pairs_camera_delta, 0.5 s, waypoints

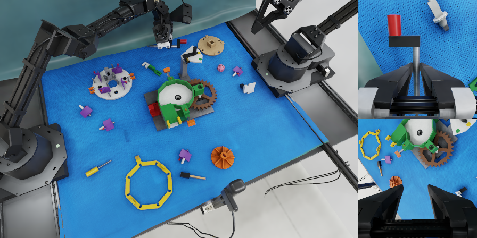R 199 -239 514, -56 56 61, 30 -55 78, 36. L -39 -305 827, 24 39 89, -1 92 -40, 9. Camera 646, 2 -46 -89

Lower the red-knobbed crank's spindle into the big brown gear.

R: position x=-6 y=-7 z=-32 rotation rx=+12.6 ry=-11.6 rz=-13.5 grip=+1 | L: position x=+8 y=+3 z=-126 rotation rx=-5.1 ry=+9.4 rz=+1.8 grip=-9
